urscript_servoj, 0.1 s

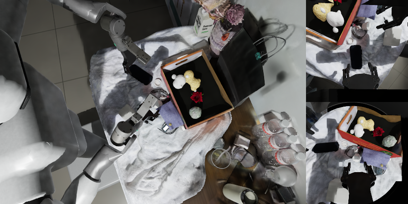R joints -15 7 -33 -114 4 52 -7, 359 9 76, 63 35 -69, 48 -88 -1, 54. L joints -77 69 101 -113 -57 50 -20, 359 218 113, 15 -28 -95, -87 -50 1, 72. Camera 267 -220 969, 11 27 -96, 92 -39 0
servoj([-0.2586, 0.1262, -0.5699, -1.9837, 0.0740, 0.9023, -0.1282]) # right
rq_move(64) # right
servoj([-1.3366, 1.2081, 1.7652, -1.9651, -0.9926, 0.8683, -0.3516]) # left
rq_move(3) # left

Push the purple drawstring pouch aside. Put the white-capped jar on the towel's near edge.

servoj([-0.2896, 0.1265, -0.5732, -1.9859, 0.0703, 0.8681, -0.1416]) # right
rq_move(67) # right
servoj([-1.3444, 1.2059, 1.7669, -1.9444, -0.9865, 0.8707, -0.3750]) # left
rq_move(0) # left
